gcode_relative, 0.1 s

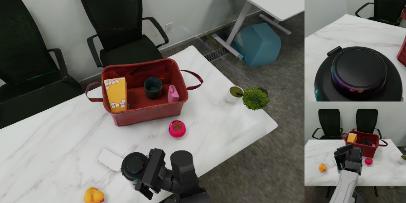R 234 -24 159, 84 33 -43, 32 -94 -10, 68. Camera 158 5 775, 33 -39 -86, -76 -65 0

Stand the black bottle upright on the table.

G91 G1 X-0.4 Y1.0 Z-6.0 A0.2 B0.0 C0.1 S28.8
